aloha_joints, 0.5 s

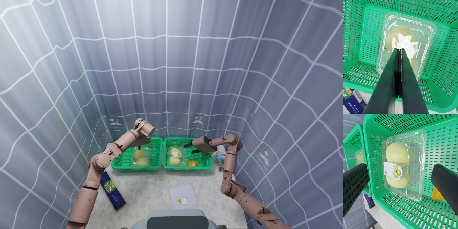R joints -46 97 116 -65 23 101 0, 624 -145 136, 24 67 -70, -7 -71 -70, 82. L joints -11 99 35 -32 -117 79 -51, 625 204 161, 15 11 -98, 25 -97 -7, 0. Camera -84 30 1229, 69 -4 -72, -3 -100 3
[-0.200, 1.734, 0.605, -0.554, -2.043, 1.371, -0.886, 0.00, -0.796, 1.695, 2.021, -1.139, 0.406, 1.757, -0.008, 1.00]

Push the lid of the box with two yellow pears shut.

[-0.212, 1.682, 0.492, -0.833, -1.925, 1.186, -0.903, 0.00, -0.796, 1.696, 2.021, -1.139, 0.406, 1.757, -0.008, 1.00]
